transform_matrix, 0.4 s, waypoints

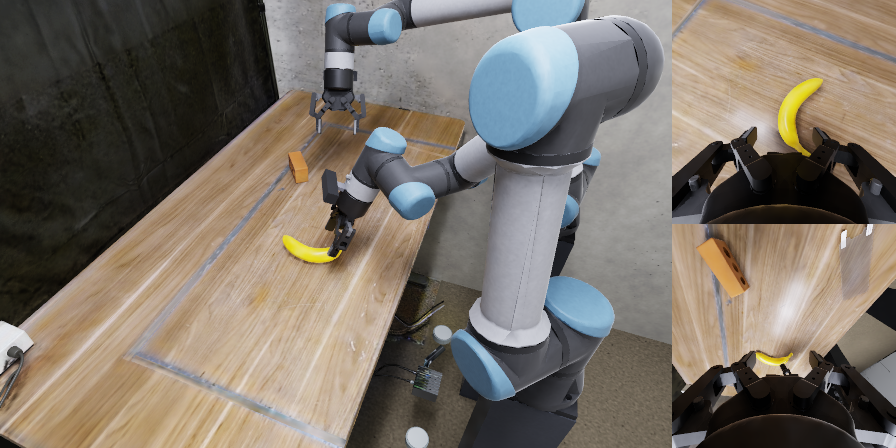R 578 -149 207, -13 40 -91, -95 -30 1, 85. L 491 111 69, 37 19 -91, 44 -90 -1, 85. Camera 191 826 790, 28 -70 -65, -93 -37 0
right matrix: 0.270 -0.954 -0.134 0.578 -0.864 -0.301 0.403 -0.149 -0.424 0.007 -0.906 0.207; gripper: 0.085
left matrix: 0.822 0.437 0.366 0.491 0.394 -0.899 0.189 0.111 0.412 -0.011 -0.911 0.069; gripper: 0.085

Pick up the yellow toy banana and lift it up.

right matrix: 0.270 -0.953 -0.134 0.578 -0.864 -0.302 0.403 -0.149 -0.424 0.007 -0.905 0.207
left matrix: 0.811 0.450 0.374 0.491 0.407 -0.893 0.193 0.110 0.420 -0.004 -0.907 0.063; gripper: 0.084
